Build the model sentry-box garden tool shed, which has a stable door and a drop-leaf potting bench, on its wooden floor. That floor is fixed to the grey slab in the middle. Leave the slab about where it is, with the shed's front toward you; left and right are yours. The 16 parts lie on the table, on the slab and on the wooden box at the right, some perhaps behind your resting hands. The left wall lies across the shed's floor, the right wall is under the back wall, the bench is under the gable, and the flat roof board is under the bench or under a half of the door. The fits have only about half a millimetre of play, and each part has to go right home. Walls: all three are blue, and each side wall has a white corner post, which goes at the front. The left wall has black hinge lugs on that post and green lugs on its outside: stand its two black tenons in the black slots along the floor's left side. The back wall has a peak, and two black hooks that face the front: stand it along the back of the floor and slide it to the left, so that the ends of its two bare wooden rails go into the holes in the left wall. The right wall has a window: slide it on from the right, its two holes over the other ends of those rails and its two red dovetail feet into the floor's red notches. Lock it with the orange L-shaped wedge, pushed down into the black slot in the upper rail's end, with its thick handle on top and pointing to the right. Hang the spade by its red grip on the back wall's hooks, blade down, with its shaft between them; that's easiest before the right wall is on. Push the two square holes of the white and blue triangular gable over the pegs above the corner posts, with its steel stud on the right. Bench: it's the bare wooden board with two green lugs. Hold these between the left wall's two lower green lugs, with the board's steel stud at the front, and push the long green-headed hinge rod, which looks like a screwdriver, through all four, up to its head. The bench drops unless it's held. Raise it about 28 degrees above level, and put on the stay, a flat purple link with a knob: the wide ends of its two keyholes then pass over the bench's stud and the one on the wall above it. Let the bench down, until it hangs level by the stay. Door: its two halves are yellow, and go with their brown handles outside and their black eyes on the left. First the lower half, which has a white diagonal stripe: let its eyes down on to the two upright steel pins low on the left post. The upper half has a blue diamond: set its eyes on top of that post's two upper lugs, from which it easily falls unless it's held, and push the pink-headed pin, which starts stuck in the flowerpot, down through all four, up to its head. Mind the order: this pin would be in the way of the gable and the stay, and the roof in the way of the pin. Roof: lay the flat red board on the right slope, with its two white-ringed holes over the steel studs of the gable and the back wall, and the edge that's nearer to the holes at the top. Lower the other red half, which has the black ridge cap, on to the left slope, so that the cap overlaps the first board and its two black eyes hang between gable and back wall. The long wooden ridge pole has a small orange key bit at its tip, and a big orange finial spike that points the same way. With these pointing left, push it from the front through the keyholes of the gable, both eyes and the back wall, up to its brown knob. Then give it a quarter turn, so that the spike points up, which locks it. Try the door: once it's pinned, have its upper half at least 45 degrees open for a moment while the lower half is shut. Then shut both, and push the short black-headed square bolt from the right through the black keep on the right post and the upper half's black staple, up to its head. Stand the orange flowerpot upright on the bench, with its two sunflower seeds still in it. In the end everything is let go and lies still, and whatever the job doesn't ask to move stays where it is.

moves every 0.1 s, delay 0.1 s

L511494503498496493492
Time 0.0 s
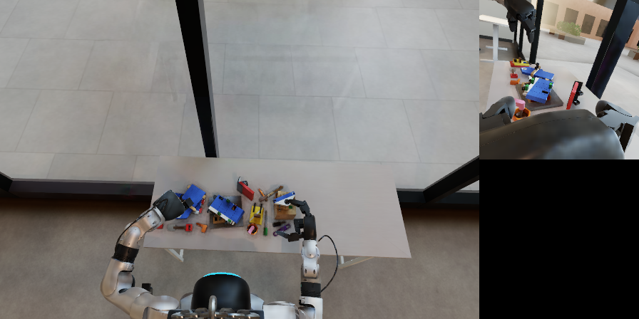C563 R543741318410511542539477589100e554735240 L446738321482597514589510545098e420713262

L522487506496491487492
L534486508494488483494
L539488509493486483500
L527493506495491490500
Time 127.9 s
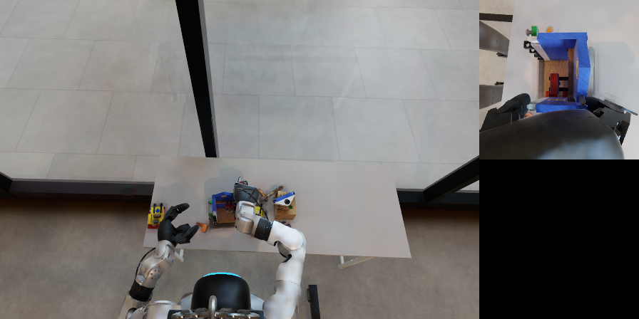C563 R500745330465593492490505599068e539703289 L463723312577467555455532583079e427730241

R495500499
R495499499
R495500498
R495500498
R495499499
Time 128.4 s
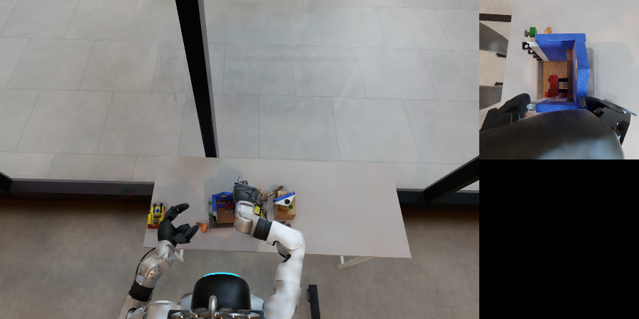C563 R499745330466594492491505599068e538703289 L463723312577467555455532583079e427730241

R496499499
R497500499
R497500499
R498500499
hold
R501500500
R503500500
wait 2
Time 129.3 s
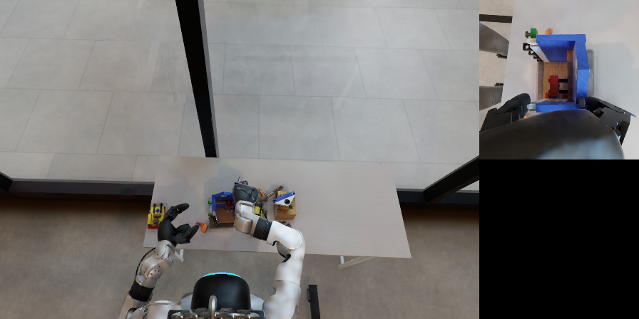C563 R499745330465593492490505599068e538703289 L463723312577467555455532583079e427730241

R502501500
R502501500
R502501500
R502501500
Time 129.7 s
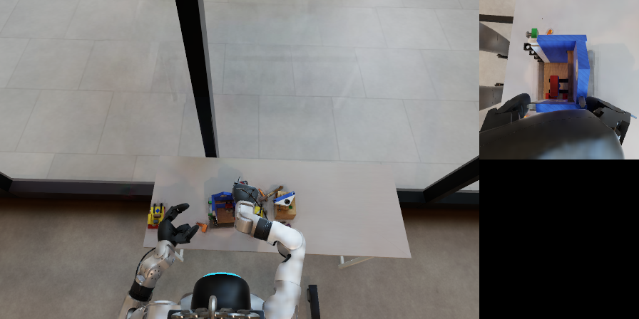C563 R499745330465593491489505599068e538703289 L463723312577467555455532583079e427730241

R502501500
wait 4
R504500500500501502490
R507500500500502504490
R506499500500502504490
R507499500499502505490
R509499501499502506490
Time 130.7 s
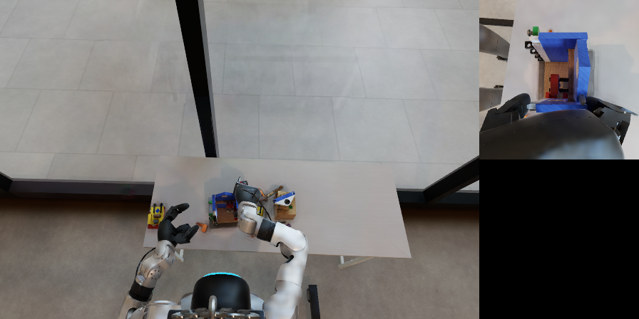C563 R500745330461592492490504599068e541704288 L463723312577467555455532583079e427730241

R507499501499502505490
R504498501499501503490
R502498500
R502499501
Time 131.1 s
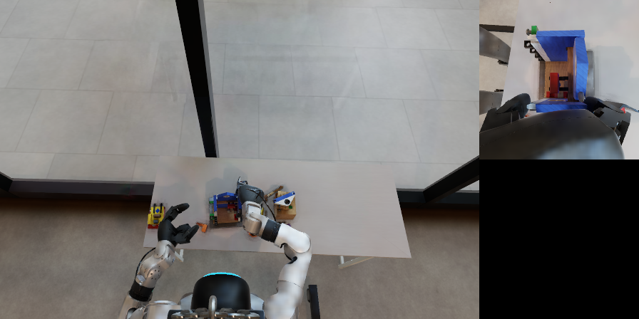C563 R502745330457590491490505599068e543704287 L463723312577467555455532583079e427730241

R503499501
R501499501
R500499501
hold
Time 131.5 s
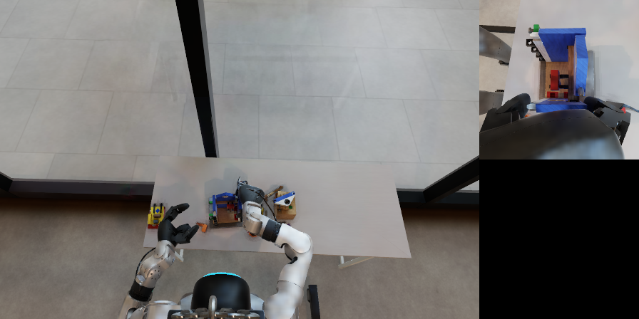C563 R502745330456590491490505599068e544704287 L463723312577467555455532583079e427730241

R498499501
R497499501
R496499501
R494500500
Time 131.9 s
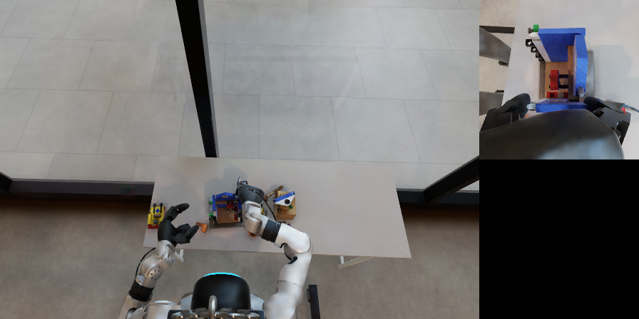C563 R502745330456590491491505599068e543704287 L463723312577467555455532583079e427730241

R492500500
R491500499
R490500498
R491500498
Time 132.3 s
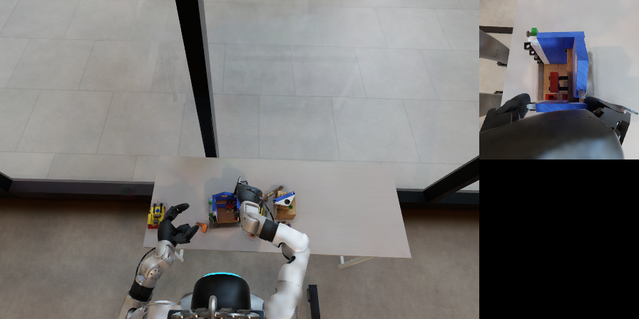C563 R500745330457590492491505600068e542705288 L463723312577467555455532583079e427730241

R492500498
R494500499
R494500499
R494500498
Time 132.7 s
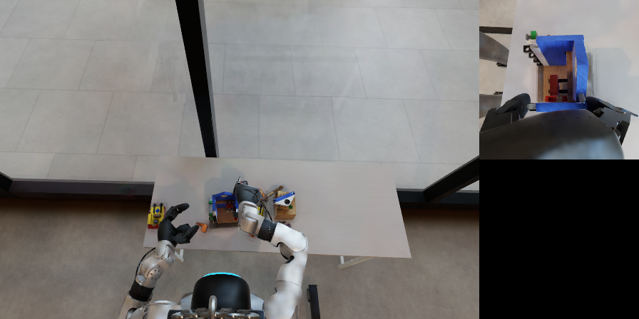C563 R499745330457590492492505600068e541705288 L463723312577467555455532583079e427730241

R495500498
R495500498
R495500498
R497500498
R497500499
R497500499
R498500499
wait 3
R501500499500500502490
R504499499499500504490
R504499499499500506490
R508499500499500506490
